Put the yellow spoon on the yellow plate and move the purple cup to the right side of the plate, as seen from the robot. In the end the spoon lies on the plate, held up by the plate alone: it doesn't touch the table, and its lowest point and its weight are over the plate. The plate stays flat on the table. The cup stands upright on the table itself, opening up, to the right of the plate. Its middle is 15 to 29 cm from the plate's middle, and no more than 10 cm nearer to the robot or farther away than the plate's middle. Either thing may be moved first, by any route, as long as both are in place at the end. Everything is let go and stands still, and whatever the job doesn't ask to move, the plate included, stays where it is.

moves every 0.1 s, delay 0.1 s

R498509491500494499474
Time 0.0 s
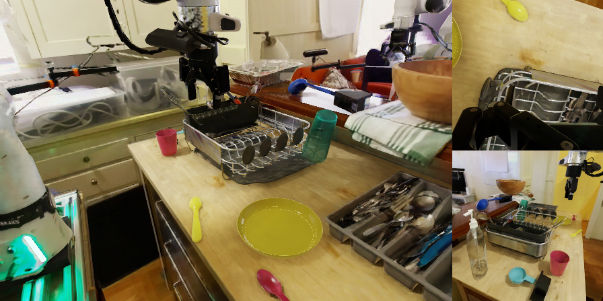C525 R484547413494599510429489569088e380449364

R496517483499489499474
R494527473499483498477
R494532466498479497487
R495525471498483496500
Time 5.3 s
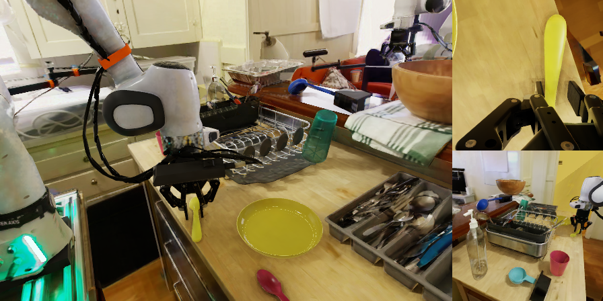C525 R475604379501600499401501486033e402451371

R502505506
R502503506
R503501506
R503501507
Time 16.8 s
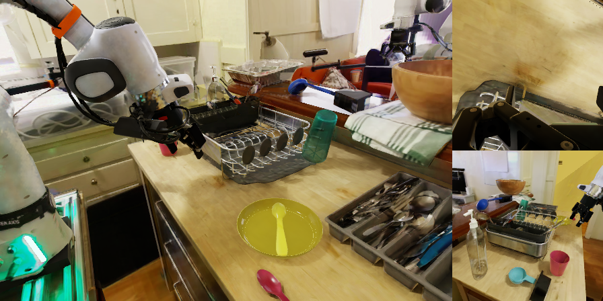C525 R470578411524593527418505556088e370450358

R469501534505506497500e472503525
R470501531504506496500
R470501531504507495500
R478501521503505496500
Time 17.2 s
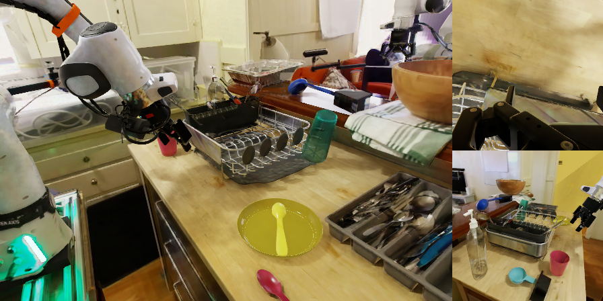C525 R461578424528591532422501563088e365450364

R479501521503505496500
R478501525503505496500
R474501533504506496500
R477503528503504498500
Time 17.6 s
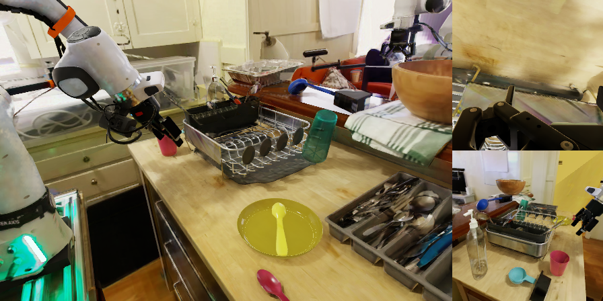C525 R456577432534588534427501568088e363451367

R477505532502504499500
R479505535501504499500
R478505541501504499500
R482506534501503499500
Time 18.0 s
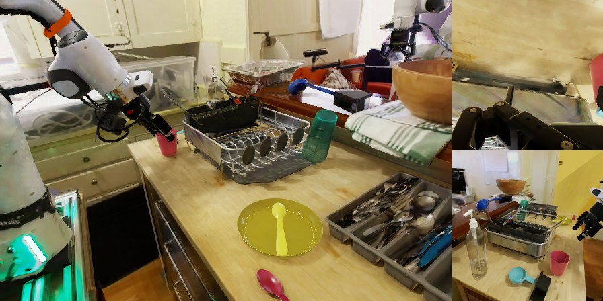C525 R449577441537586536430500571088e368450367

R482506535
R482506536
R481506539
R484505534
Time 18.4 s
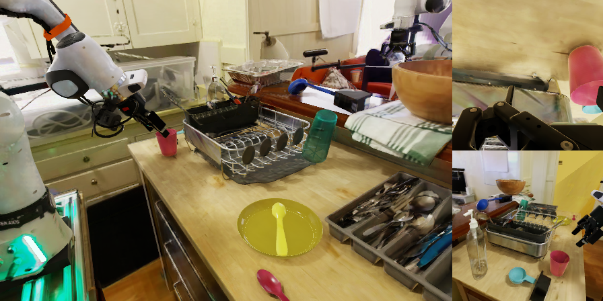C525 R443577451538585537430500572088e373449373

R486506531
R488505527
R491504525
R492504522
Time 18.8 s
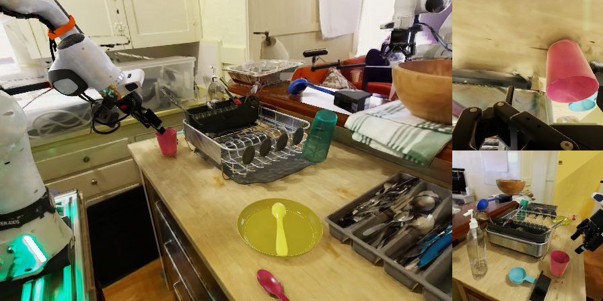C525 R439578460538585537431499573088e377449380

R494503519
R494503515
R495503512
R495502511
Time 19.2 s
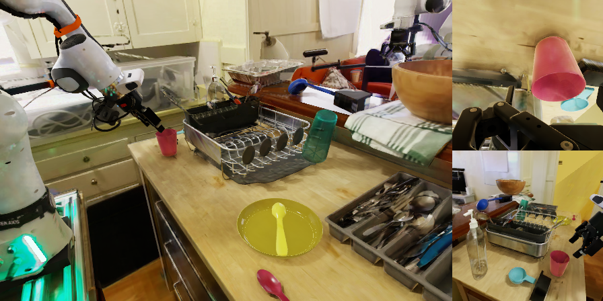C525 R437578465537585537432498573088e380449384

R495502510
R495501510
R496501508
R497500506
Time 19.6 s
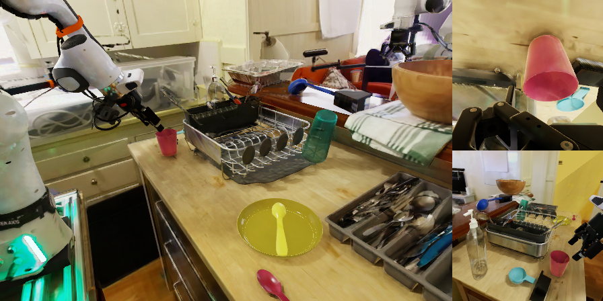C525 R435579468537585537432498573088e381450387

R498500503
hold
hold
hold
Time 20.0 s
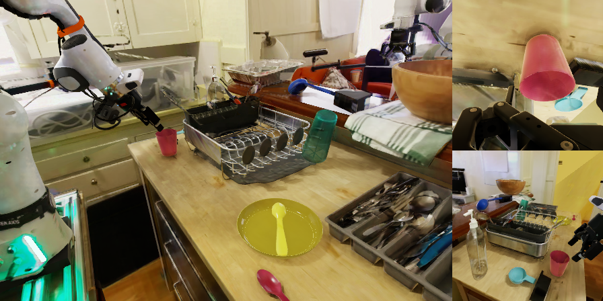C525 R435579469537585537432498573088e382450388

hold
hold
hold
R502500500
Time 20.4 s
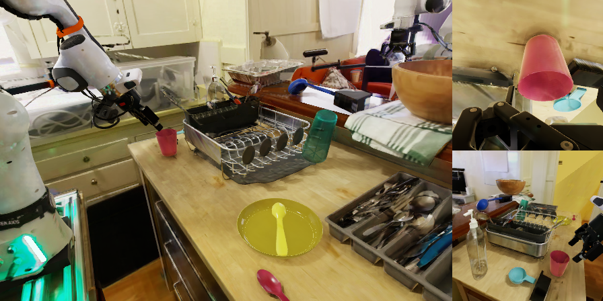C525 R434579469538585536431500572088e382450388

R502500500
R502500500
hold
hold
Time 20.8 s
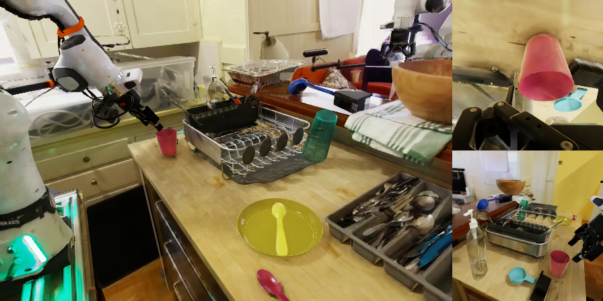C525 R435579469538585536431501573088e382450389

hold
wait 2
R505508503
R510517507
R514528509
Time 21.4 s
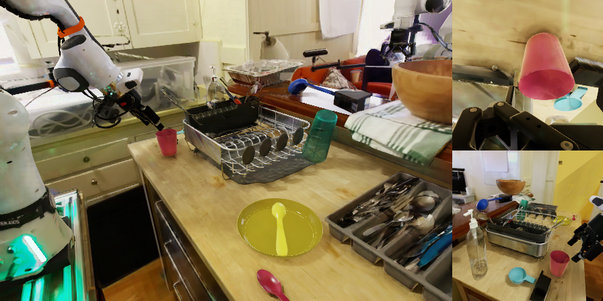C525 R436579470539585536431501572088e383451390

R514538507
R514541505499502502500
R514541505499503502500
R512534505499503502500
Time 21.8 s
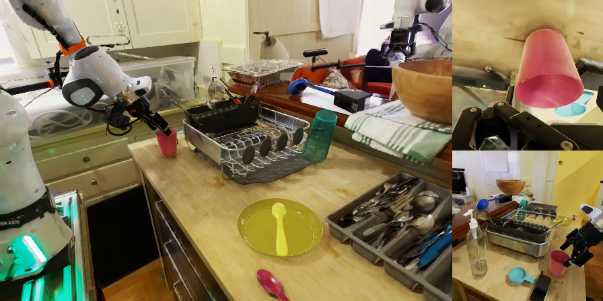C525 R440587474539585537430501571088e389453397

R510528505
R506518506501501502460
R504511506502501501460
R502505503502501501460
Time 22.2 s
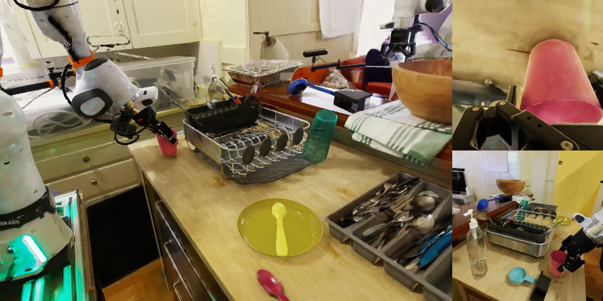C525 R443594475539585535431502572080e396457404

R500502502501501501460e500500501
R498503501501501502460
R497503501501501502460
R496503501
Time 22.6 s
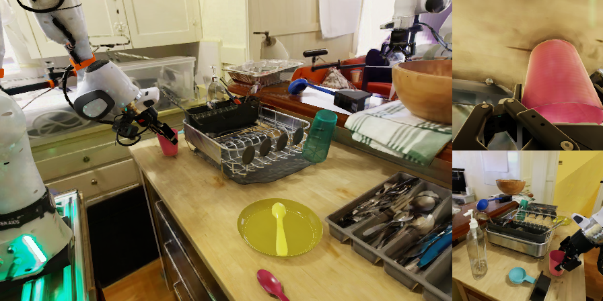C525 R444595476540585535431502573074e397458405

R496503499
R496497498
R496492497
R494482495
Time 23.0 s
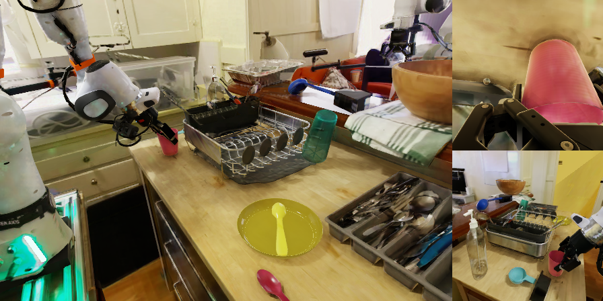C525 R444595476539585536432501573074e397457405

R492473493
R490457492
R489443493
R490450498502497500490
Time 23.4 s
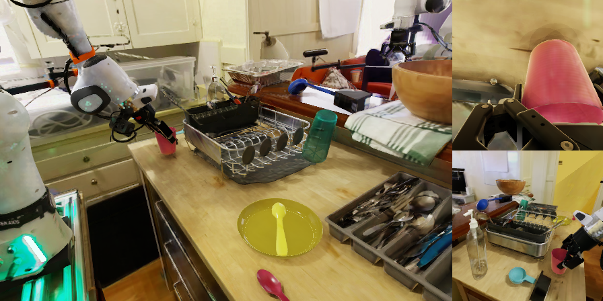C525 R443591473540586533434502575074e393455402

R492462503503496501490
R495476504503496501490
R497488502502497501490
R497494500
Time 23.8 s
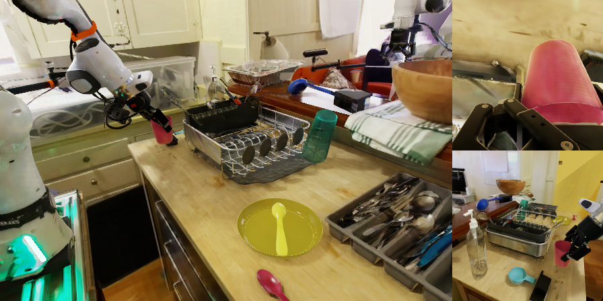C525 R441581473539585535432501574074e387452395

R497495499
R497494499
R498494499
R498494500
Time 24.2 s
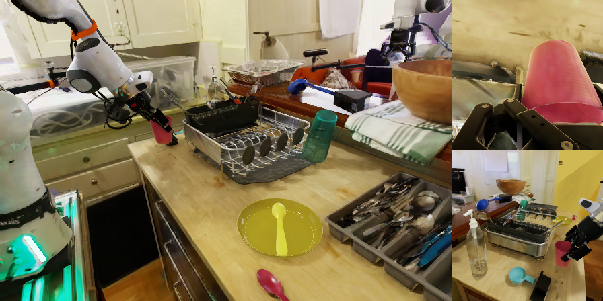C525 R441581473538586535432500573074e387452394

R499495501
R499497500
hold
R500501498
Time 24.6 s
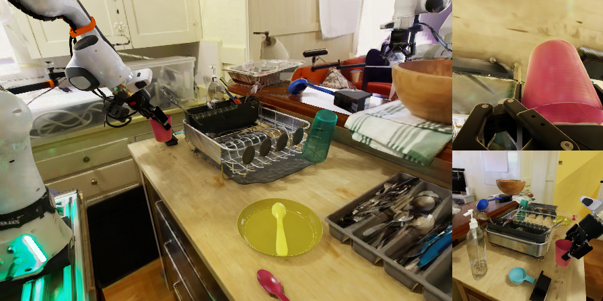C525 R441579474538585537431500572074e386451392

R500502498
R500502498
R500502499
R500502499
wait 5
R507500487499502500490
R513500474499504500490
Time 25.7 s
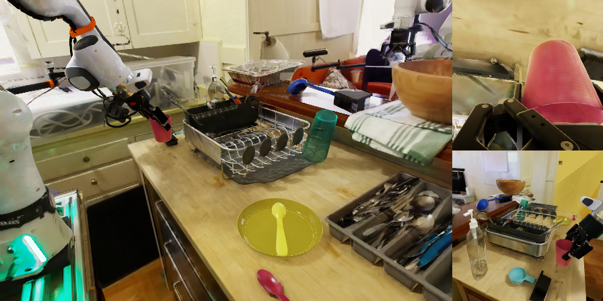C525 R441580473538585536431500573074e386451392

R520500462500506500490
R523497455500506499490
R524495453501506499490
R517493463502505500490
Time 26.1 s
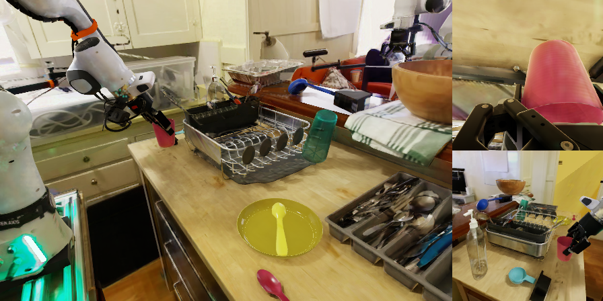C525 R446581463540586532435502576074e386451389

R517493464502505500490
R518492462503505500490
R522493458502506500490
R518494464502505500490
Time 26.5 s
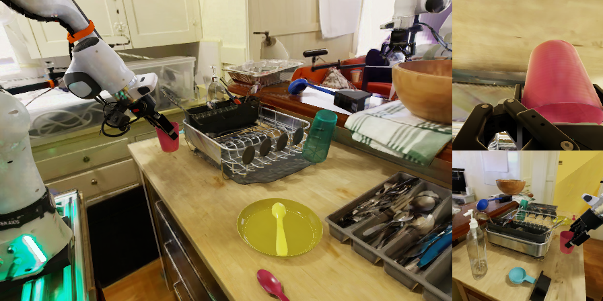C525 R451581452542586530439502579074e384449383

R517494463502505500490
R518494463502505500490
R521495459502506500490
R517495466502505500490
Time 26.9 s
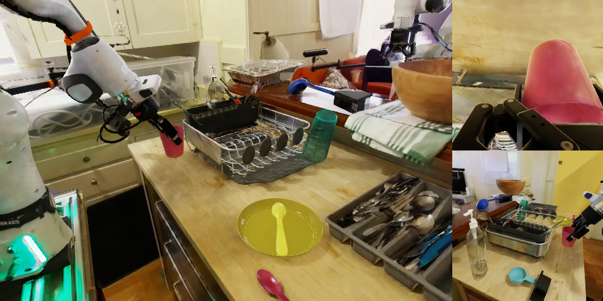C525 R457581441543586528443502582074e382449377

R517495465502505500490
R517495464503505500490
R520495460503506500490
R515495468503505500490
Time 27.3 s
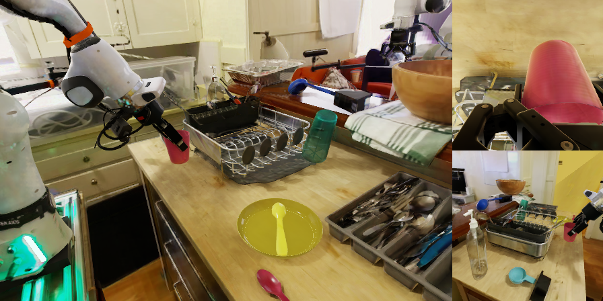C525 R463580430545586525448502585074e382448371

R513495469503504500490
R515494469502504500490
R519494463502505500490
R517494469502504500490e497501481
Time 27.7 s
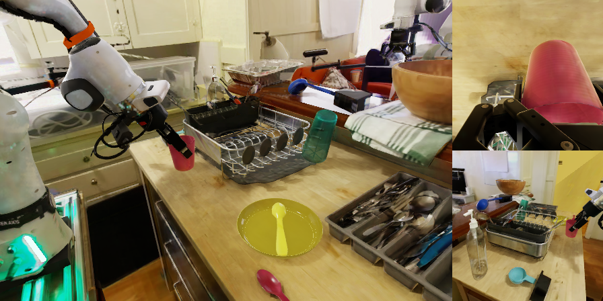C525 R468580419546586523453501588074e382448366

R521494467501504499490e499502481
R523494465501504499490
R526494464501505499490
R523494472501503499490
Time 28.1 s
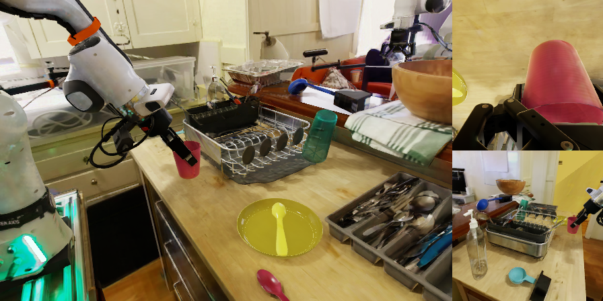C525 R473581408547586521458501591074e382449362

R527493471501504499490
R530493468501504498490
R534493462501505498490e505502490
R529494468501503499490
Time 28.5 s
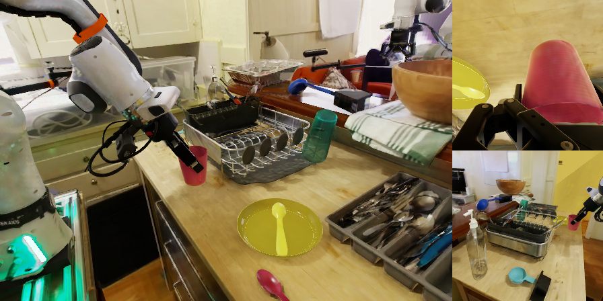C525 R478580399548586519463500593074e383449359

R530494469501503499490
R533494468500504499490
R537494462500505498490
R532495468499504499490
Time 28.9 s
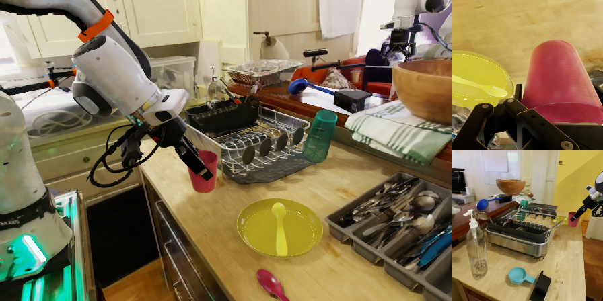C525 R485580390549586518467499595074e385450356

R533497467498504499490
R535498468498504499490
R539499462497504499490
R534499469498503500490
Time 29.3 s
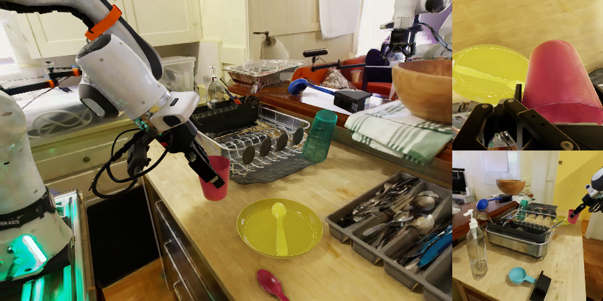C525 R492579380550585516473498596074e387450354

R536498469497504500490
R538497469497504500490
R542497465497505499490
R536497471497504499490
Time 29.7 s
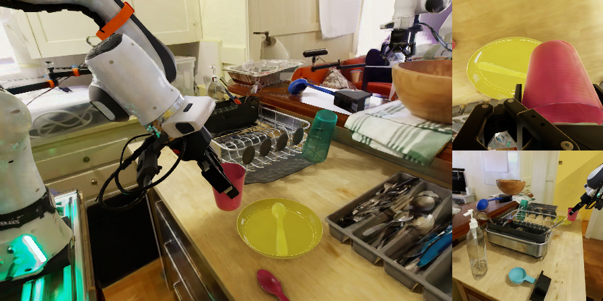C525 R500579371550585514478497597074e392451354

R537497470497504499490
R539496469497504499490
R543495465497504499490
R538493472497504499490e522502515
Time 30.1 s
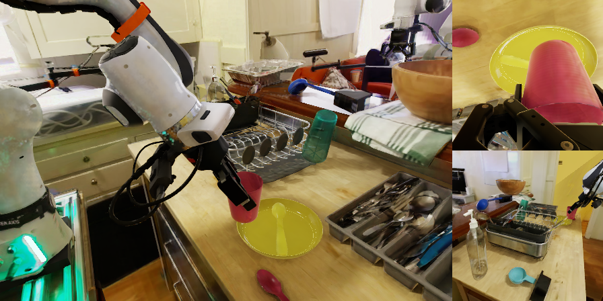C525 R508581362551586511482498598074e399452353

R539490471497504499490e521503515
R541489470497505498490
R544488466497505498490
R538488473498505498490
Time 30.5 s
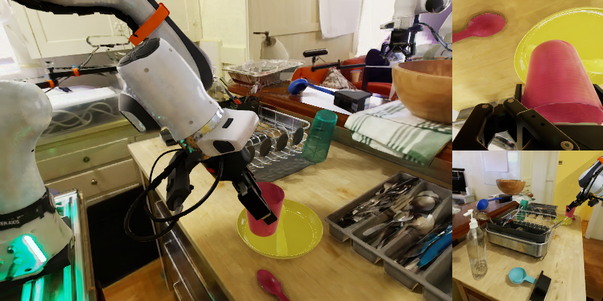C525 R517582353550586508486499599074e405454354

R538487473499505498490
R540488472500506498490
R544488469500507498490
R539490475500505498490
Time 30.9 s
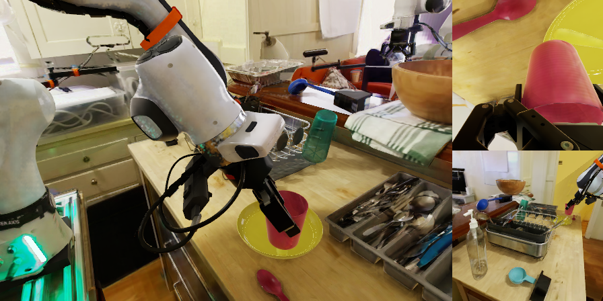C525 R525581344551586504491501600074e411455354

R541493475501505498490
R543496473501506498490
R547497469501507498490
R542497474501505498490
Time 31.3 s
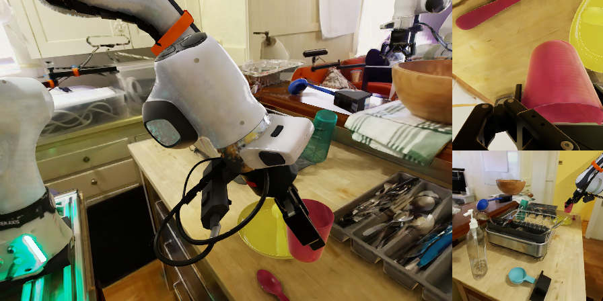C525 R533581336551586501497501600074e416458353

R542505476501505498490
R540511477501505498490
R539515478501505498490e529524479
R534511483501504498490e523521481
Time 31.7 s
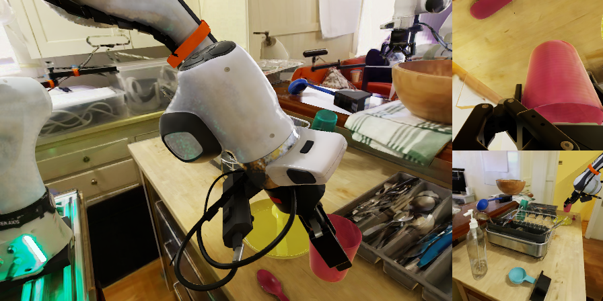C525 R540584329550587499501501600074e422462351

R529512487500503497490
R524510490500502496490
R521508492500502496490
R520505494500502496490
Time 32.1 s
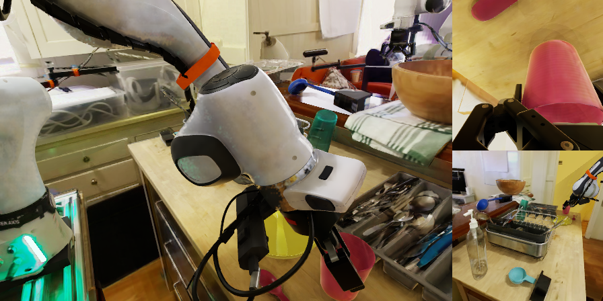C525 R544591326549587499503500600074e428467347

R520502494500502496490
R520499494499502495490
R519498495499501495490
R518499495499501495490
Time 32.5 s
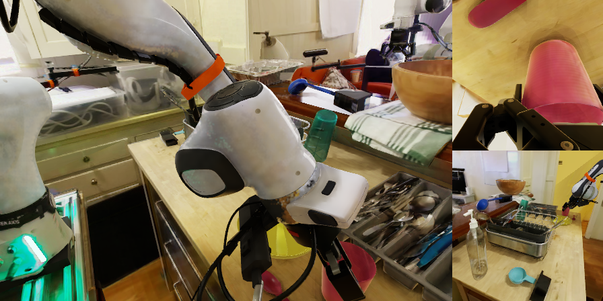C525 R545595325549587499503499600074e430469345

R517500496499501496490
R516501497499501496490
R515501497500501496490
R515501497500501497490
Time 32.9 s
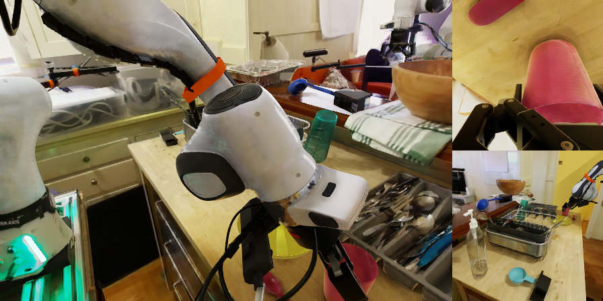C525 R545595325550587498503500600074e431470345

R514501497500501497490
R514500497500501497490
R514500497500501497490
R512501498
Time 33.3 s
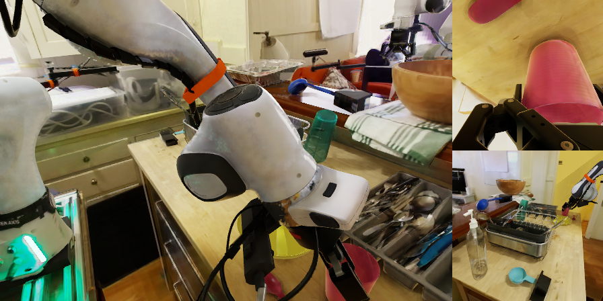C525 R546595325550586498503500600074e431470344

R509500498
R506500499
R504500499
R503500500
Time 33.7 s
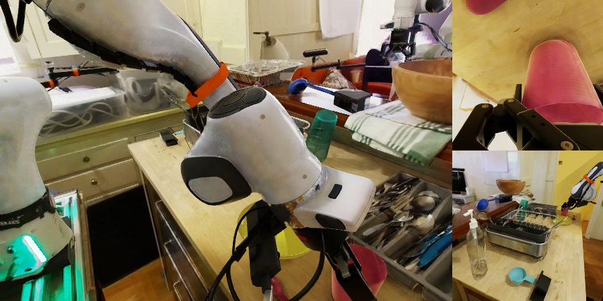C525 R548595324552586498504500600074e432471344

R502500500
hold
hold
hold
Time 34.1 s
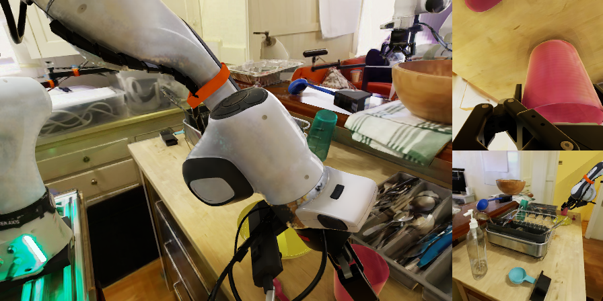C525 R549595324552585498504500600074e432472343

hold
R499501500500500500514
R499501500500500500514
R499501500500500500514
R500499500500500500508
